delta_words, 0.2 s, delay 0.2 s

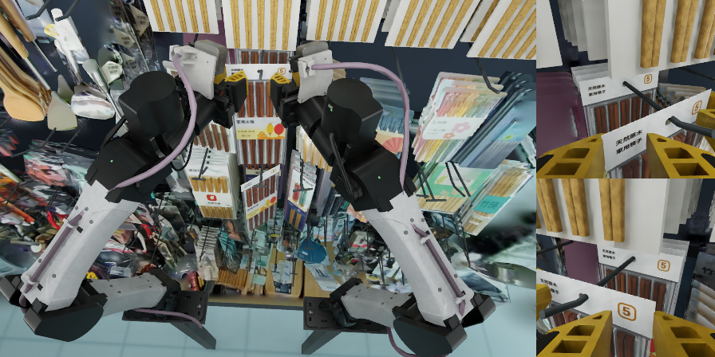R 39 391 462, -42 2 91, 91 -1 42, 26. L -57 388 464, 50 1 86, 86 -1 -50, 26. Camera 1713, 1 84 54, 100 -2 0

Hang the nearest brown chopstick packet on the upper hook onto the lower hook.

R right 10 up 4 away 23 tipaway 1 cw 6 tipleft 1 open 5 L left 10 down 9 near 20 tipnear 2 cw 12 tipleft 2 open 5
